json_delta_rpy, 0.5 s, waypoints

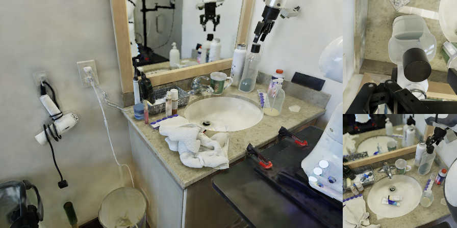R 587 -365 284, 19 7 -98, -18 98 3, 73. Camera -100 629 505, 72 -46 -52, -54 -84 1

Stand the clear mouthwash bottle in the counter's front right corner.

{"arm": {"position": {"x": 9.5, "y": -1.9, "z": -42.5}, "rotation": {"roll": -1.4, "pitch": -1.1, "yaw": -0.6}, "grip": 0.82}}
